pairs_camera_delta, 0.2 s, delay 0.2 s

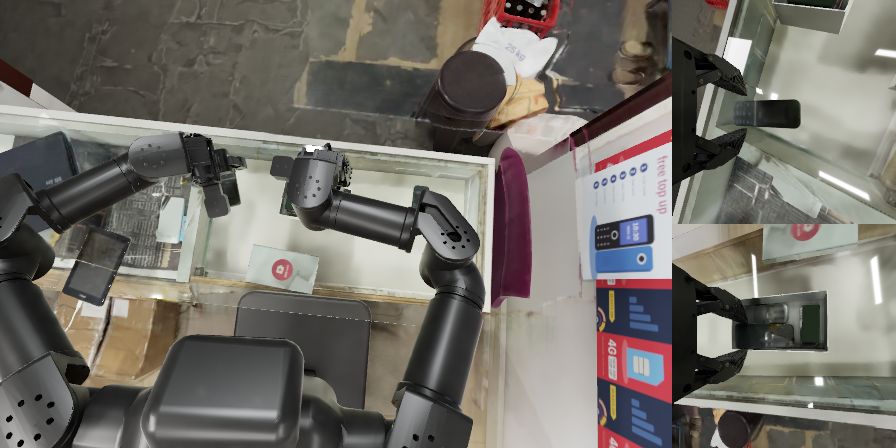R 7 -72 983, 12 18 98, 18 -97 16, 48. L -299 -149 1024, -5 -5 100, -98 21 -4, 60. Camera 1006, 1 -15 -99

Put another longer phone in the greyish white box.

R: position x=+1 y=+0 z=+0 rotation rx=+0.0 ry=+0.1 rz=+0.4 grip=+10 | L: position x=-1 y=-1 z=-1 rotation rx=+0.0 ry=+0.1 rz=-0.1 grip=-28
